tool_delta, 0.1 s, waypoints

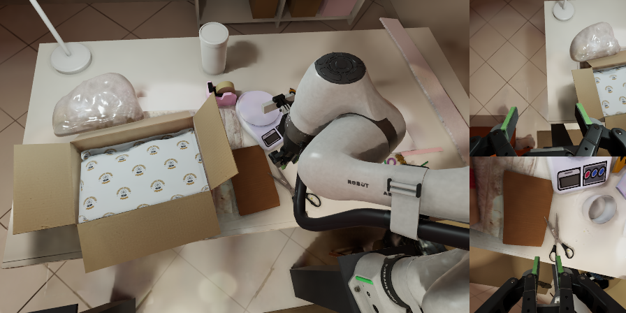R 190 621 253, 5 100 -3, 89 -3 46, 30. L -587 397 152, -8 87 48, 99 0 17, 91. Camera 809, 7 92 39, 100 -8 0

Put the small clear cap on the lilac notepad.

R503506530503502494501 L500500500500500500501
